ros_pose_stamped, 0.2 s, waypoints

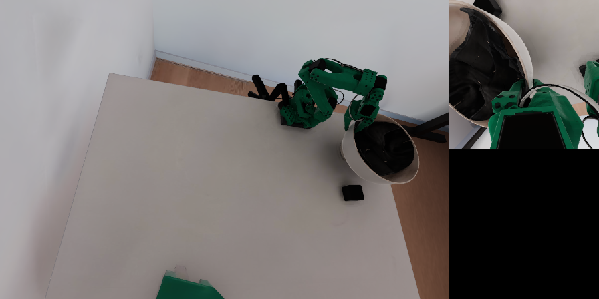R 60 118 99, 18 34 -92, -50 -78 -38, 11. Camera 354 -361 549, -37 22 -90, -3 97 25
pose: {position: {x: 0.0605, y: 0.1183, z: 0.0993}, orientation: {x: -0.942, y: 0.276, z: -0.037, w: 0.190}}
gripper: {position: 0.0111}

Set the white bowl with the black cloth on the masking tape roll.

pose: {position: {x: 0.0510, y: 0.1183, z: 0.0924}, orientation: {x: -0.947, y: 0.255, z: -0.034, w: 0.194}}
gripper: {position: 0.0000}
